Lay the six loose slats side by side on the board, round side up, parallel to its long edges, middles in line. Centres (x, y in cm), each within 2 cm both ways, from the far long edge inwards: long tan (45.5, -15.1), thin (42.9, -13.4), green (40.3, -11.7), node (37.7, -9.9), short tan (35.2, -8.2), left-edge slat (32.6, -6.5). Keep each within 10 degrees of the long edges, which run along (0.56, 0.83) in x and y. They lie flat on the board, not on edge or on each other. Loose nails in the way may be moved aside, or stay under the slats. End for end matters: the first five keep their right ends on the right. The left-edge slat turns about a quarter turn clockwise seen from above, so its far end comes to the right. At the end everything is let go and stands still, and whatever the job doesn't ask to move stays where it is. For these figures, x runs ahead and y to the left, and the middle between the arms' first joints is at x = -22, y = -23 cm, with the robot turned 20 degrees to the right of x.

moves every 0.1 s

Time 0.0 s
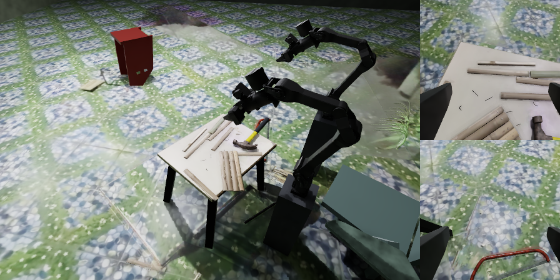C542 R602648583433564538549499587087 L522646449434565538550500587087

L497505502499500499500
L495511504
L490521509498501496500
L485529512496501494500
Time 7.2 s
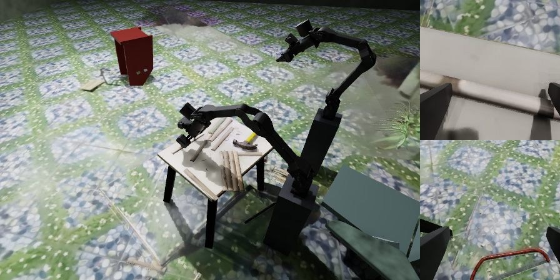C542 R602648583433564538549499587086 L473713480459589522553503585086

L500485500
L501491500
L500496501
hold
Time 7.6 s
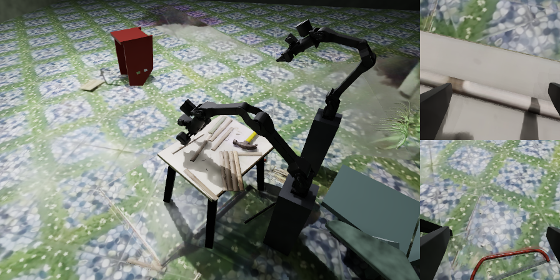C542 R602648583433564538549499587086 L472710480459588522553503585086

hold
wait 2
L502499499497504499460
L505498498495508499460
L509497496490517499461
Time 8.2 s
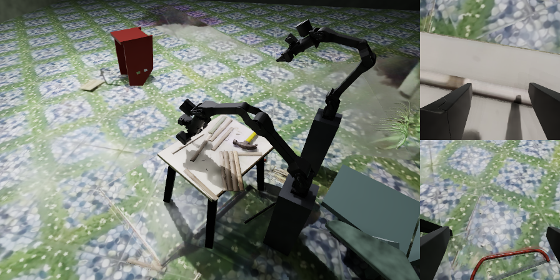C542 R602648583433564538549499587086 L474710479462590520559507580040

L513497495486523499482
L516497494482531498500
L519499493481535497500
L521501493481540496500
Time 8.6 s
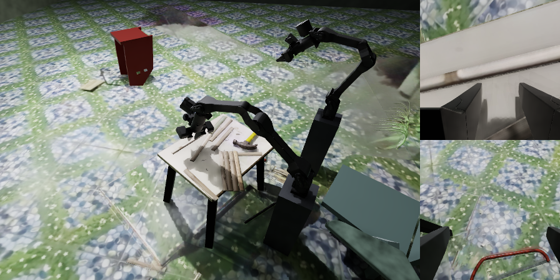C542 R602648583433564538549499587086 L480708477473595514588519544033

L521502492482542495500
L520503492484541494500
L520504492486540494500
L518504494490535495500
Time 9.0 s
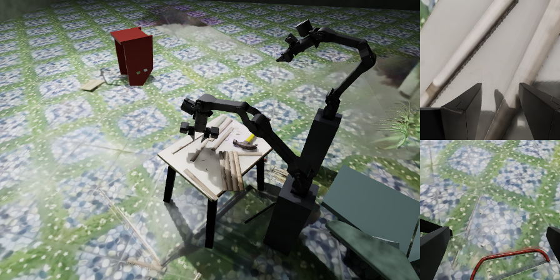C542 R602648583433564538549499587086 L488709474487599506598514486033

L516505495492532496500
L511505496495522497500
L508504497496515497500
L504502499498507498500
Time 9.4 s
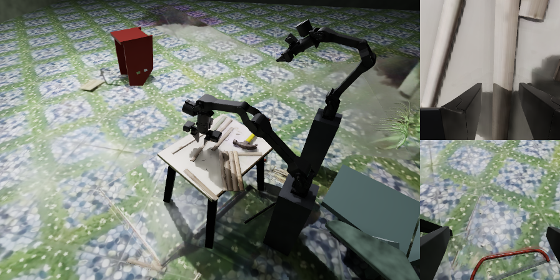C542 R602648583433564538549499587086 L492711473493600503590508458033

L502501500
hold
hold
hold
L500507500500499499500
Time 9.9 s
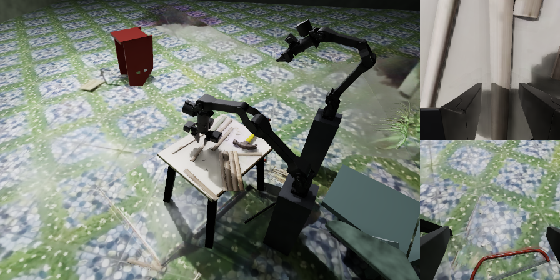C542 R602648583433564538549499587086 L493711473493600502590507456033

L501514499499499498500
L501516500
L500514500
L500509501
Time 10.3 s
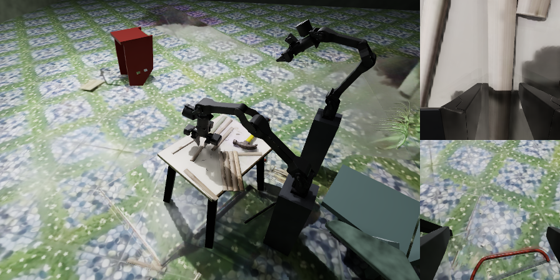C542 R602648583433564538549499587086 L493716473495600502590505457033

L501506500
L500503499500500500495
L500502499499500499495
L501502500499500499492
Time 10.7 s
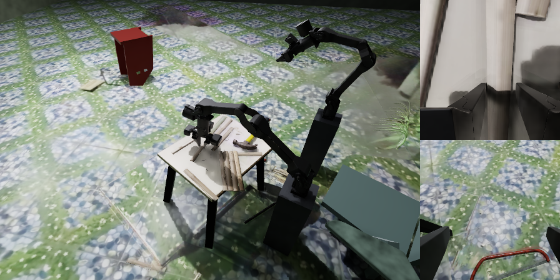C542 R602648583433564538549499587086 L493716473495600501590505457026

L500501501500500500492
L501495499500500500495
L500488500500500501492
L500483501501500502492
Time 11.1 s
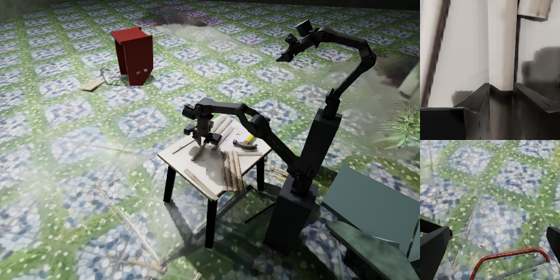C542 R602648583433564538549499587086 L493714473495600502590505457019

L500481500502500502492
L501487500501500501492
L501495500500500500495
L501498500500500500495
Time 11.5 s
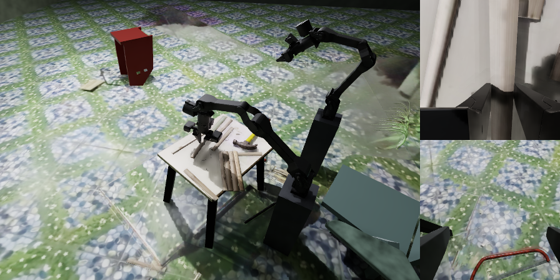C542 R602648583433564538549499587086 L493711473493600503590507457017

L501499500500500500506
hold
hold
hold
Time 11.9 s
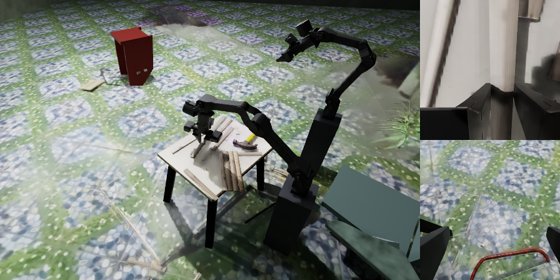C542 R602648583433564538549499587086 L493710473493600503590507457017

hold
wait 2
L487499507504505505500
L476498513508511510500
L460496522513518518500
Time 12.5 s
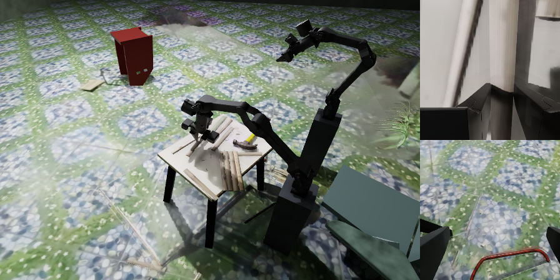C542 R602648583433564538549499587086 L487710476484598512584519450017

L450495528515522523500
L455500525513519521500
L465505519509514517500
L483510510504507509500
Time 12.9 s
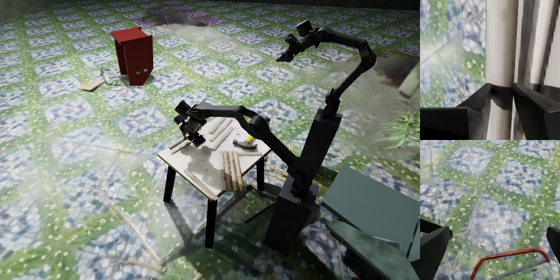C542 R602648583433564538549499587086 L471711485465588533562548438017

L496512504501503503500
L501510501
L500507500
L500503500500500500514
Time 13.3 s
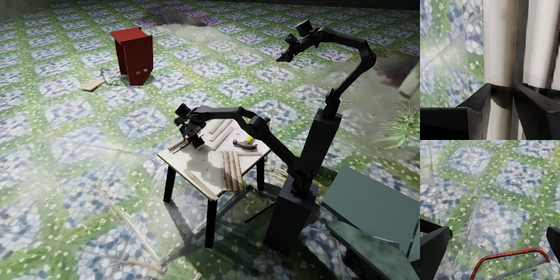C542 R602648583433564538549499587086 L470714485465587534561549437020

L500501500500500499509
hold
L501502500
hold
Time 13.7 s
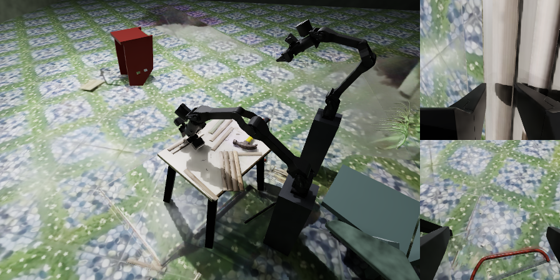C542 R602648583433564538549499587086 L470714486465587534561549437025

hold
hold
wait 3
L500492500
L500485500
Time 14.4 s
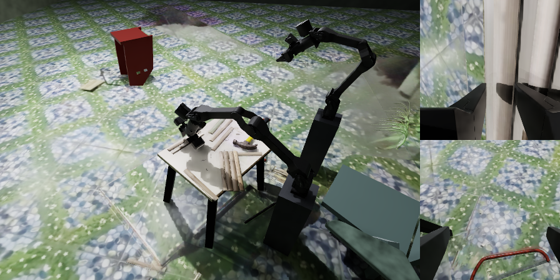C542 R602648583433564538549499587086 L470712486466588534561548437025

L508485503500499498509
L515487506499499496509
L530495513498498491500
L541501517497497488500
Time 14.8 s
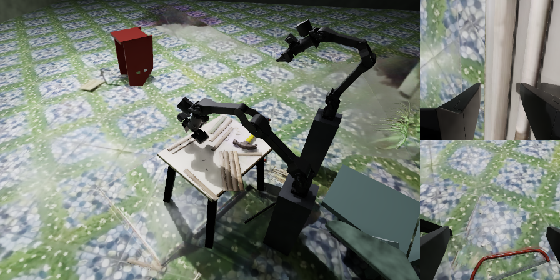C542 R602648583433564538549499587086 L478708489472591532566542438035

L552504522497495485500
L558504524496495483500
L560504524495495482500
L560503526495495482500
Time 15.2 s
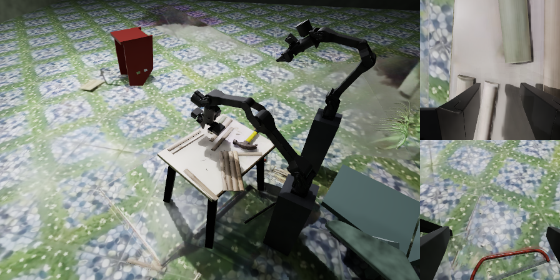C542 R602648583433564538549499587086 L501709499491597524578522441035

L554503523496495485500
L549503521497496487500
L535503515498497491500
L524502510499498494500
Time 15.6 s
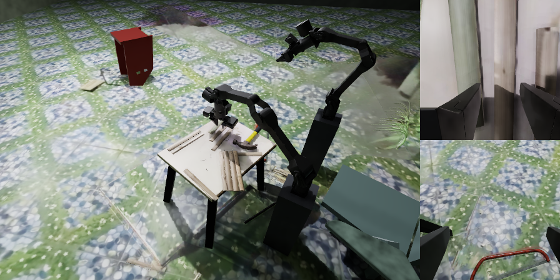C542 R602648583433564538549499587086 L518710506505598520583507445035

L511501504
L503501501
hold
hold
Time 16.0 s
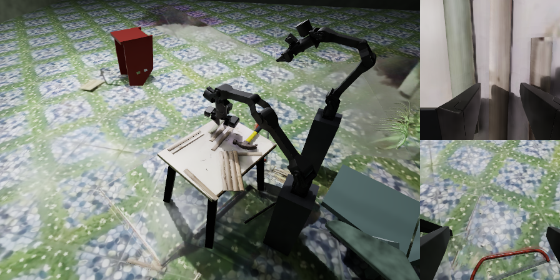C542 R602648583433564538549499587086 L520710507507598520584505446035

hold
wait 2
L500507500500501500500
L499514500499502499500
L500515500
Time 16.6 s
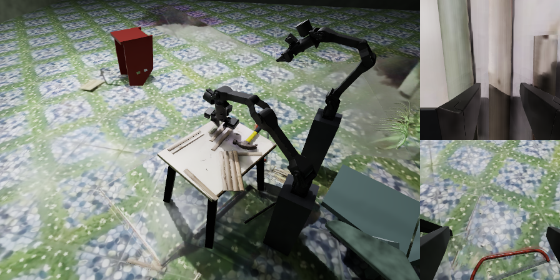C542 R602648583433564538549499587086 L520714507508598519583504444035

L499512500
L499508500
L500505501
L500502500499500500495
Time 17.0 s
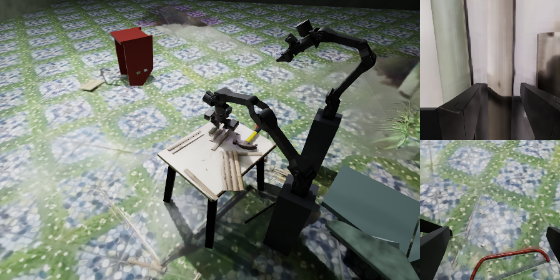C542 R602648583433564538549499587086 L520716507508598519583504444033

L500502500499500500495
L500501500500500500492
L500501500500500500492
L500495499500500500495
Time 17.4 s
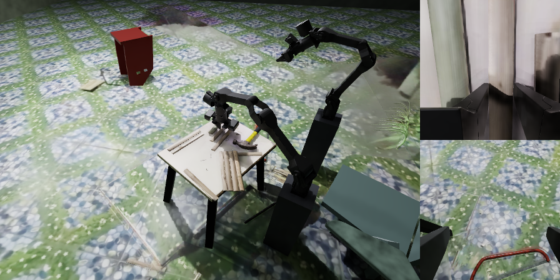C542 R602648583433564538549499587086 L520716507509598519583503444021

L499485502502500502492
L499483500502500502495
L500481500502500502492
L500489499501500501492
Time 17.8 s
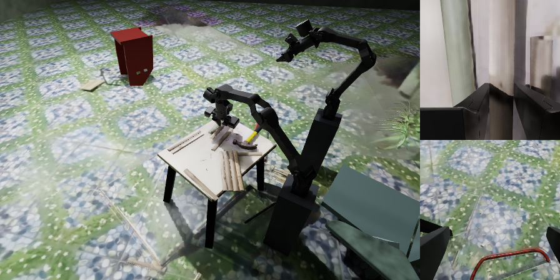C542 R602648583433564538549499587086 L520710507507598521583506444019

L500496499500500500495
L500500499500500500492
L500500500500500500495
L500501500500500500495
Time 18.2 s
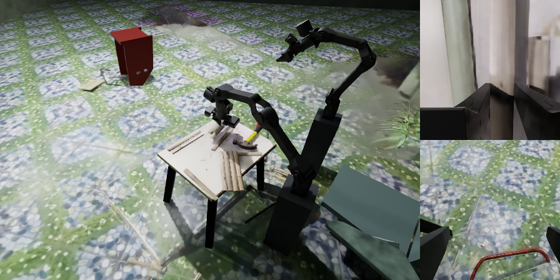C542 R602648583433564538549499587086 L520710507506598521583506444019

L500499501500500500495
L500500500500500500506
hold
L495500494
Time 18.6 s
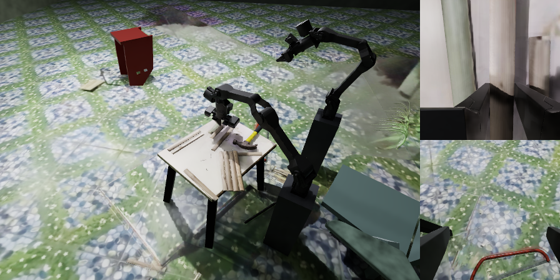C542 R602648583433564538549499587086 L520710506506598521583506444019

L490500489500501501500
L480501477501503502500
L472501469502505502500
L465500461502506503500
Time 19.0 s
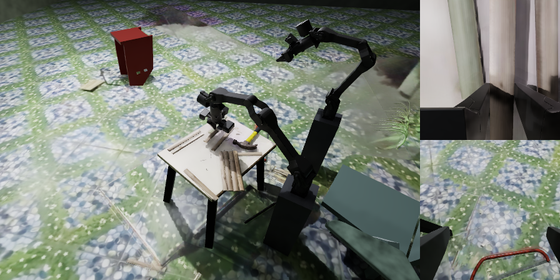C542 R602648583433564538549499587086 L511710497505597522580509440019

L461499457502507504500
L461500455502507504500
L461500455502507504500
L464500460502506504500
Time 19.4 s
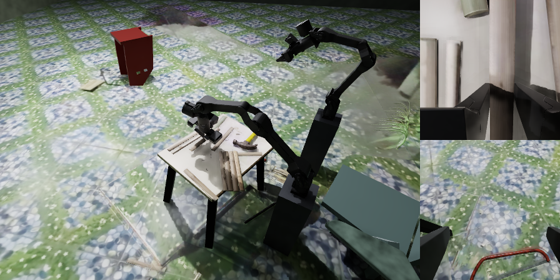C542 R602648583433564538549499587086 L495709479502597525573516433019

L468501464502506504500
L477504475501504503500
L485509482501502501500
L493511493
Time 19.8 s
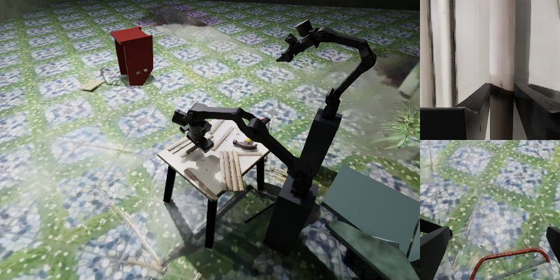C542 R602648583433564538549499587086 L487711469501596527569519431019

L498512498499501499500
L500510500
L500507501
L500503500500500500514
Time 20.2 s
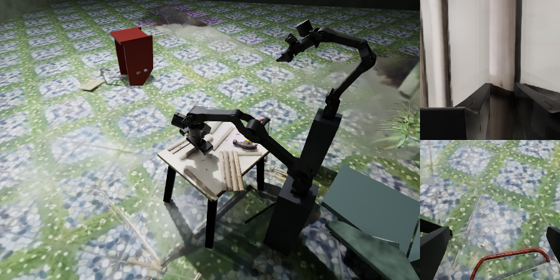C542 R602648583433564538549499587086 L487715470502596527569518430021

L500502499500500500509
hold
L500500500500500500495
hold
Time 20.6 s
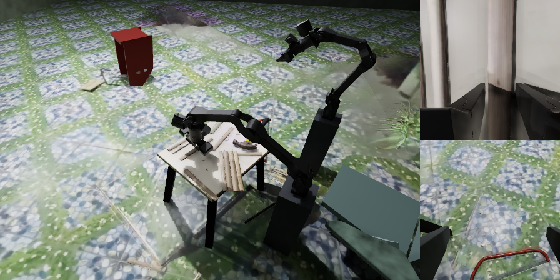C542 R602648583433564538549499587086 L487715469502596527569518430027

hold
hold
L500493499
L501487500501500501500
L508487504499499500506
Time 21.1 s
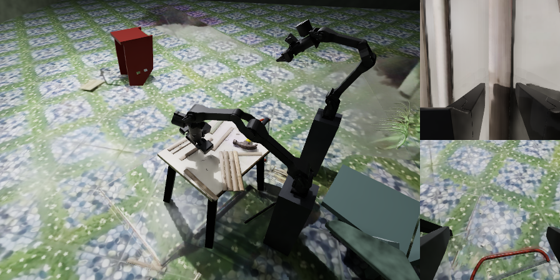C542 R602648583433564538549499587086 L487712469501596527569519430028

L515490508497497498506
L529496516493494498500
L538500522491492498500
L546504526489491499500
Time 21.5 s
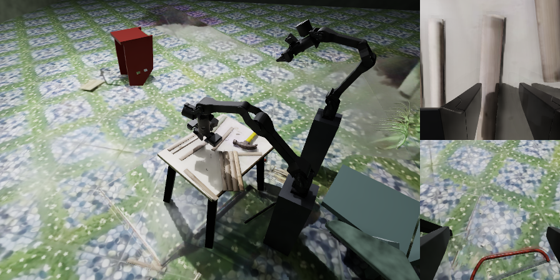C542 R602648583433564538549499587086 L499710476501599517575510434033

L549503527489490499500
L547503525489490499500
L544502524490490499500
L532502517493492500500
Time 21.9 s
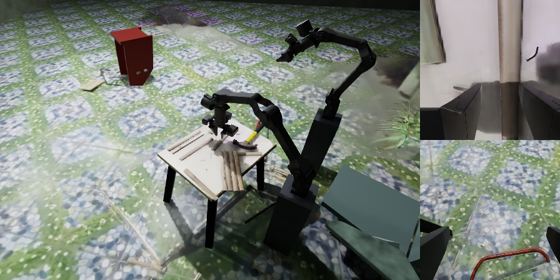C542 R602648583433564538549499587086 L517711486501600502583501444033

L523502512495495500500
L510501505497498500500
L503500502
hold
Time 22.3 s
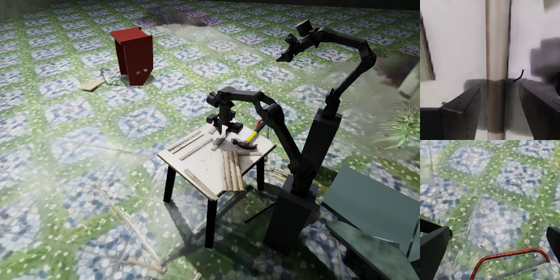C542 R602648583433564538549499587086 L521711488501600499584499446033

hold
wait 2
L499508500
L499514500
L500516500
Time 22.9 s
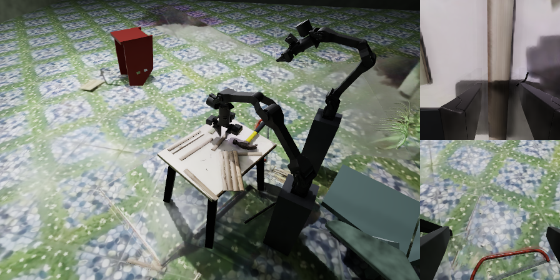C542 R602648583433564538549499587086 L521714488501600499584499446033

L500513501
L500508500
L500505500
L500504500500500500495
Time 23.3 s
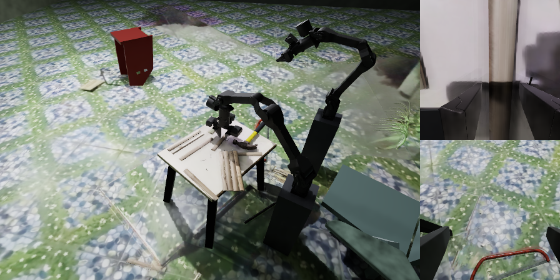C542 R602648583433564538549499587086 L521716489500600499584500446032

L501503499500500500495
L501503499500500499492
L501502499500500499492
L501496499499500499492
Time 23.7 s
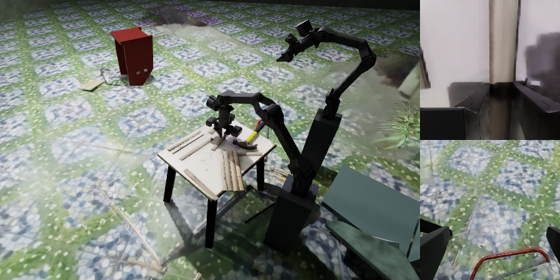C542 R602648583433564538549499587086 L521716489500600500584500446019

L501490498499500500492
L500484500500500500495
L501481500500500500492
L500487501501500500492
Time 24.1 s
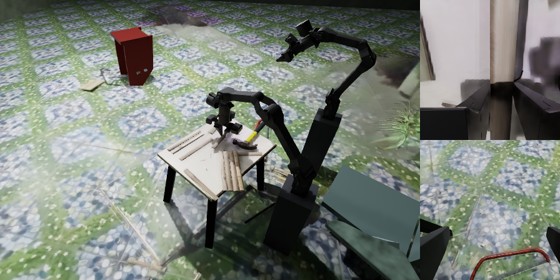C542 R602648583433564538549499587086 L521711488501600499584499446018

L500494501501500500495
L500498501500500500506
hold
hold
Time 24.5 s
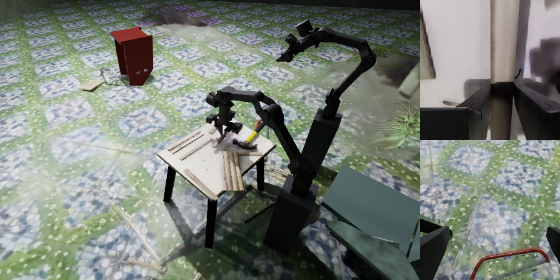C542 R602648583433564538549499587086 L521711488501600498584498446017

hold
hold
L490500492501502502500
L481500485502504503500
L466500472504508505500
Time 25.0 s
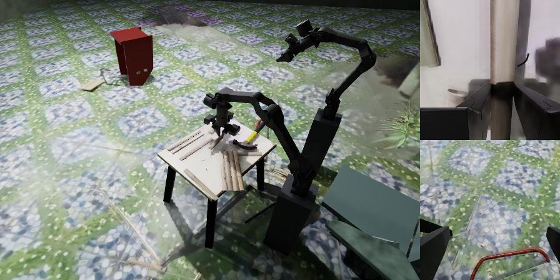C542 R602648583433564538549499587086 L516711484498600501582502443017

L455500462505510506500
L450498458505512507500
L450498458505511507500
L461502468504509506500
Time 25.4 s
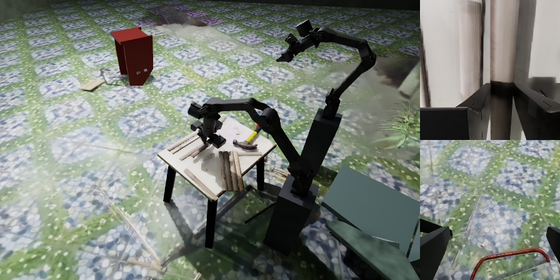C542 R602648583433564538549499587086 L497710468490599509572513432017

L472507478503507505500
L487511491501503502500
L497512497
L501509500
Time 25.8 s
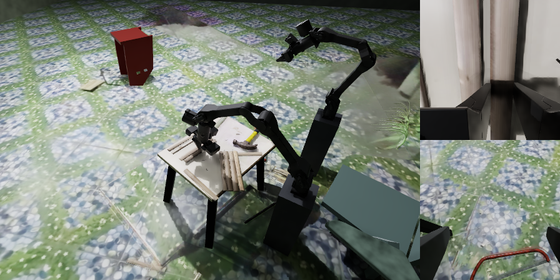C542 R602648583433564538549499587086 L492714464488599512569517430017

L500508500
L500504501500500500514
L500501500500500500509
hold
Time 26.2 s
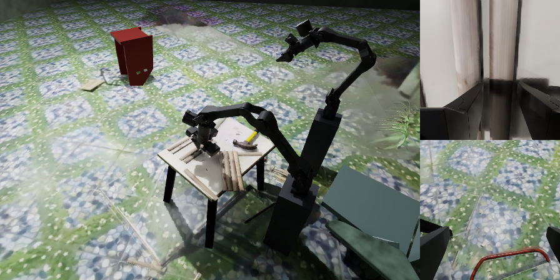C542 R602648583433564538549499587086 L492716464488599512569517430026

L500500500500500500495
hold
hold
hold
L500493500
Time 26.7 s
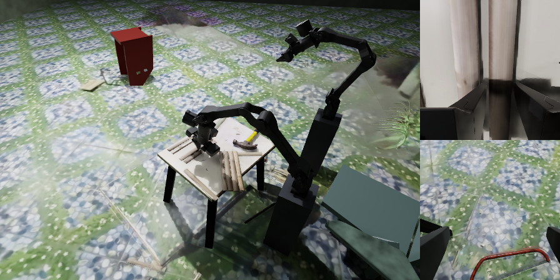C542 R602648583433564538549499587086 L492715464488599512569517430025

L501487500
L502485507500500501512
L503486514501499502512
L507492527502497504505
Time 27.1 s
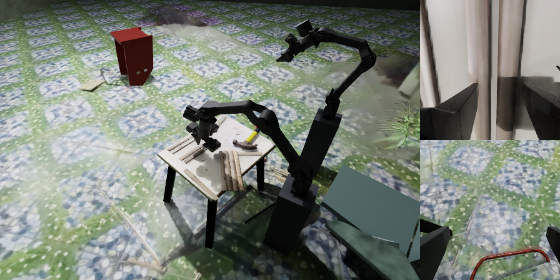C542 R602648583433564538549499587086 L493710468486598512570518431038

L510496538504495505500
L512497550505494506500
L514497555505493507500
L515497560506492507500
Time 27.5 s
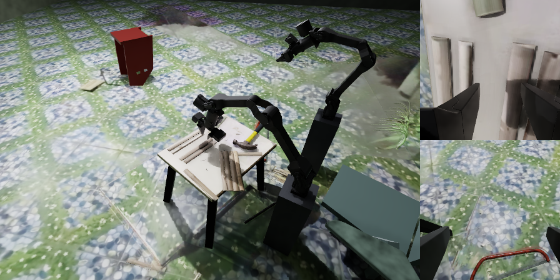C542 R602648583433564538549499587086 L498709488476596516573529438036

L516497562507492507500
L516497561507493507500
L515496558507493507500
L512496551506493507500
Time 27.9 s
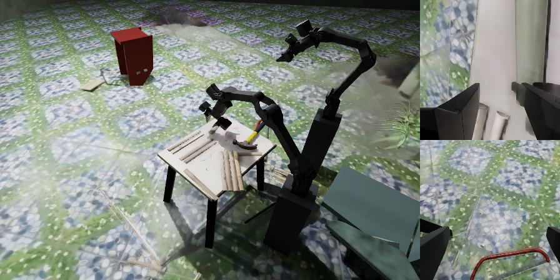C542 R602648583433564538549499587086 L504708512465591522575541449036

L511497545505494506500
L507498531504496504500
L506498521503498502500
L502500509
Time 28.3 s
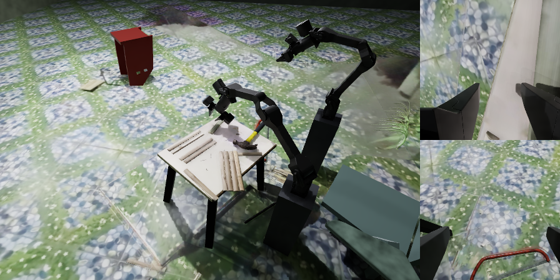C542 R602648583433564538549499587086 L507708523459588524575547454036

L500500503
hold
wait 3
L501507500499498499500
L500514499498496497500
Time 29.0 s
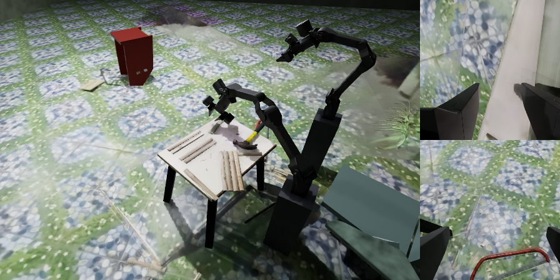C542 R602648583433564538549499587086 L506709523459588523576547455036

L500515499499497498500
L500512500
L499508500
L500505500
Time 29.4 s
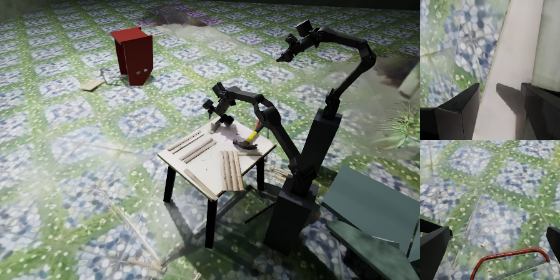C542 R602648583433564538549499587086 L507714523460589522578546457036

L503503496
L506503494
L509504490
L512503488
